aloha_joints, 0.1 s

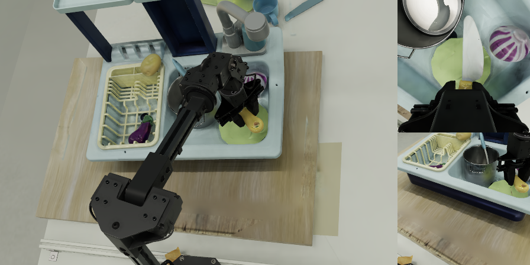R joints -14 15 5 -2 74 -59, 324 -89 93, -7 -3 -100, 72 -70 -3, 22. Camera -2 -252 814, 35 30 -88, 11 -95 -28
[-0.248, 0.254, 0.092, -0.039, 1.285, -1.035, 0.43]

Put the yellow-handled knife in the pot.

[-0.224, 0.170, 0.007, -0.171, 1.442, -1.060, 0.00]
